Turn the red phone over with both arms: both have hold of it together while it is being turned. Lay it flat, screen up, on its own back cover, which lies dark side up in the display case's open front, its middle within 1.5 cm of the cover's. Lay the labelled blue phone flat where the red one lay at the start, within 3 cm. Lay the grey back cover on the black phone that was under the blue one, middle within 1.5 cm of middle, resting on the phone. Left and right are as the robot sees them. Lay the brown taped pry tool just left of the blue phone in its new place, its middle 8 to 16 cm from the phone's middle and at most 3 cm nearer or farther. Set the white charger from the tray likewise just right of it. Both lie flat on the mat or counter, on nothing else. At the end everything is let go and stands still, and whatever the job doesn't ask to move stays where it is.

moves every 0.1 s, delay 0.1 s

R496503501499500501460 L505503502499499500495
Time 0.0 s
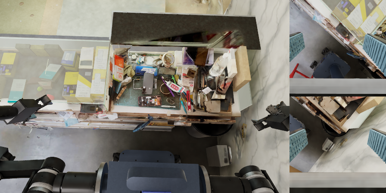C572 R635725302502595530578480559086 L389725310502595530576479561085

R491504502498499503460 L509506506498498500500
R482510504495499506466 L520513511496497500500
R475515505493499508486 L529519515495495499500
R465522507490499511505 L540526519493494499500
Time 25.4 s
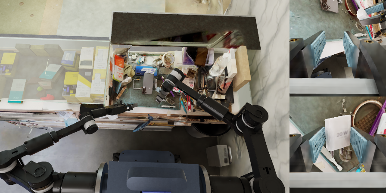C572 R533820355501598518563485576039 L488812341567567534575440471029

R498520498 L477496520495512529500
R500514500 L469500517493510528500
R500512500 L467502514493509528500
R500506499 L465504513493507528500
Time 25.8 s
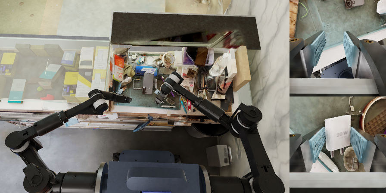C572 R532828355502598518563485576039 L476812350536591519588474461029

R500502499 L465506512493506528500
L472506509493505523500
L478506507493504519500
L486506506494502512500
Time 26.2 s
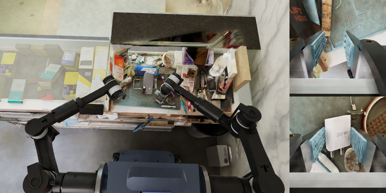C572 R532829355502598517563485576039 L463815355501600508589503454029

L494505504496501505500
L497503502
hold
hold
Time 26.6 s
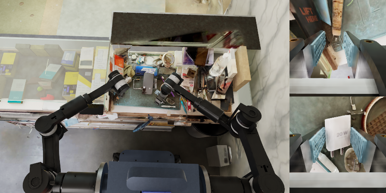C572 R532829355502598518563485576039 L459816357493600505588509453029

hold
R500500500500500500514 L499505499
R500499500500500500511 L498510499500502500500
R500494500500500500510 L498521500
R500490500500500500506 L498529501500502500500
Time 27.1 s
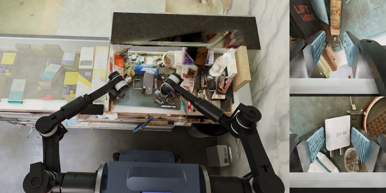C572 R532829355502598518563485576045 L459819356493600504587508451029

R500481500500501500500 L499525501
R502474500500503500500 L501518501
R503471501500510502500 L501512501
R504472501499517503500 L501509501
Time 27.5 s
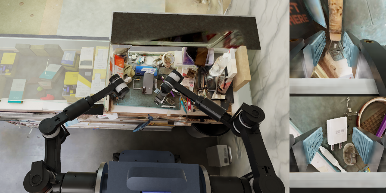C572 R532820354502598517567486573048 L459828357493600504586508450029

R505475501499517503500 L500504501
R505479500499516503500
R505485501500511502500
R504490501500506501500
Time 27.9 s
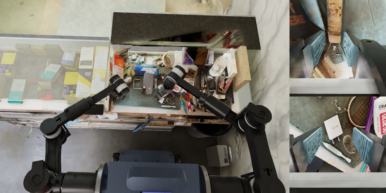C572 R534811354501599516583490555048 L459830357493600504586508450029

R502495500
hold
hold
hold
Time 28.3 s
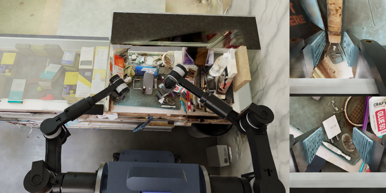C572 R535809355501599516585491552048 L459830357493600504586508450029

L500500501500500500470
L501500502500500500470
L500500502500499500480
L500500501500500500480
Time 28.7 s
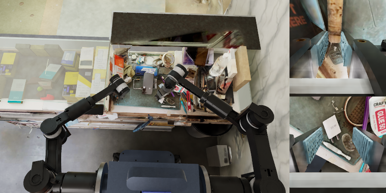C572 R535809355501599516585491552048 L459830358493600504586508450020

L503496497500500500480
L505492494
L512491489500496500490
L518491485500493500490
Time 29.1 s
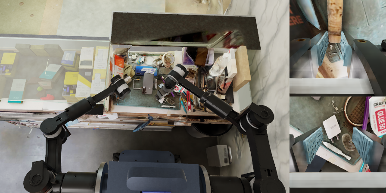C572 R535809354501599516585491552048 L461828356493600505587509451020

L522494484500490500490
L523496484500487500490
L524499483500485500490
L524501483500485500490
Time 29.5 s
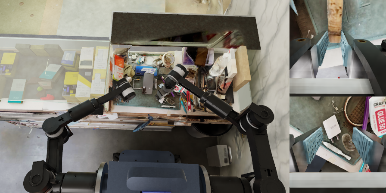C572 R535809354501599516585491552048 L469826350492600503594509468020

L521504486500486500490
L519508487499486500490
L512509492499492500490
L507510496500497500490
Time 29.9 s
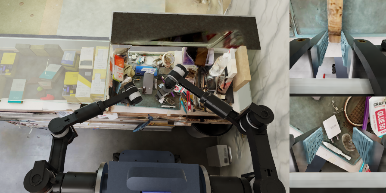C572 R535809354501599516585491552048 L477828343492600501599508488020

L502506498
hold
hold
hold
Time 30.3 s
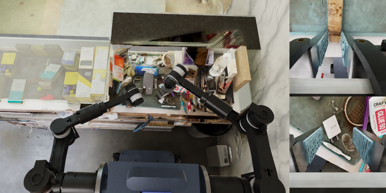C572 R535809354501599516585491552048 L478830342492600501599508490020

hold
R501499500500503501537 L500500500500500500540
R502498501500505501537 L500500501500500500540
R505497502500512502527 L501495501500500500540
R506496503499518504509 L501489501500500500536
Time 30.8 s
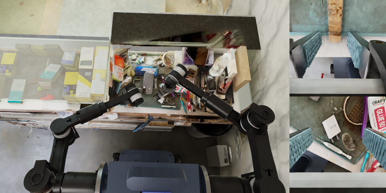C572 R535809355501599516588492546079 L478830343492600501599508490049

R507495504499524505500 L505480506502500499521
R507494505499530506500 L510473511505501499513
R506495506499532506500 L517472522511501498505
R506495507498532506500 L524474531516501497500
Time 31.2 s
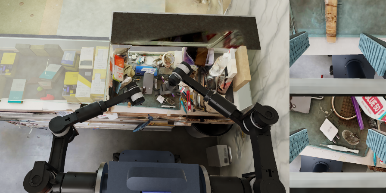C572 R538807356499599514600500508084 L482821346493600506599507490075

R505495506498532506500 L529482537519502496500
R504496507499533506500 L531489539520502496500
R503496508499533506500 L531497539519502496500
R503496508499532507500 L532502539518502496500
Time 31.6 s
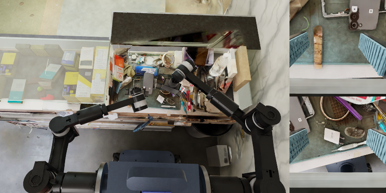C572 R540805358497599513591508459084 L494814361500594533599504490075

R502496509499532507500 L527506532514501497500
R503497510499533506500 L523508525511501498500
R501497511499531506500 L516507517507501499500
R500497511499529506500 L510506509504501499500
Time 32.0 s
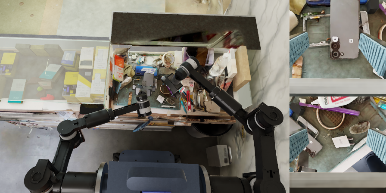C572 R542803362494599515558515420084 L505816374505586551599501489075

R499497511499524505500 L504503504
R499498510499519503500
R498498509499511502500
R498498508500505501500
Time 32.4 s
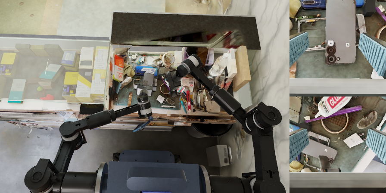C572 R542802367493599515527517405084 L506817375506585553599500488075

R499499504
hold
hold
hold
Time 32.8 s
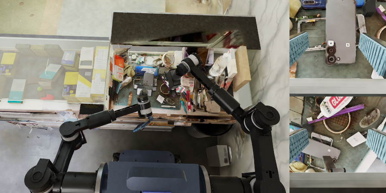C572 R541802368493599516524517404084 L506817375506585553599500489075

L503505497
L506510494
L507520493
L507528493500499499500
L505524495
